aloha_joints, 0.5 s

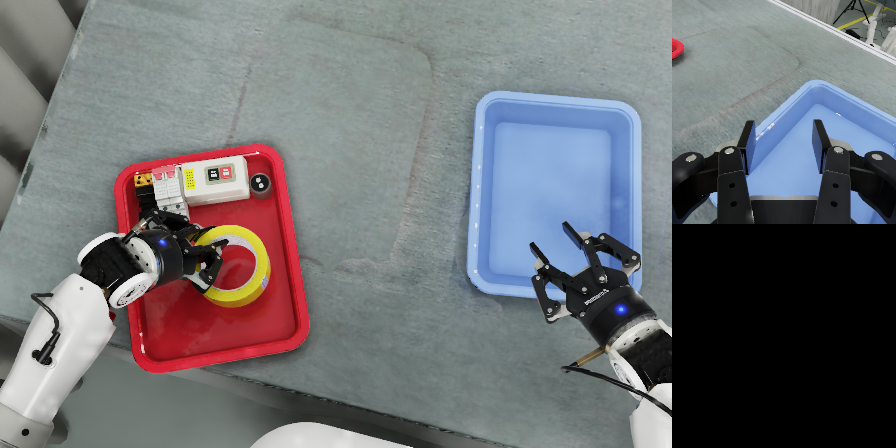R joints -8 -33 16 -96 58 -28 22, 440 -202 179, 68 61 -41, 70 -70 13, 47. L joints 3 32 -9 -104 -56 -22 -55, 357 246 85, 50 -36 -79, 58 81 0, 24. Camera 118 9 1237, 25 6 -97, 24 -97 0
[0.046, 0.557, -0.149, -1.808, -0.970, -0.377, -0.954, 0.27, -0.148, -0.574, 0.281, -1.683, 1.013, -0.491, 0.391, 0.54]

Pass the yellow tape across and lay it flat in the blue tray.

[-0.055, 0.462, -0.234, -1.806, -1.023, -0.308, -1.032, 0.00, -0.224, -0.547, 0.366, -1.707, 0.966, -0.408, 0.543, 0.52]
